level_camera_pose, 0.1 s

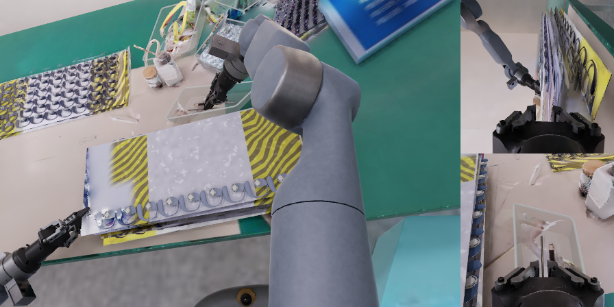R -232 747 512, -65 76 -3, 5 9 99, 13. L -510 681 191, 79 -1 61, 1 100 0, 23. Camera 763, -19 89 42, 98 21 0
R442687378435576497505509599013 L372670298579499561501600500023

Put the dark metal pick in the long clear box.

R442686378435576497505509599013 L373670298579499561501600500036
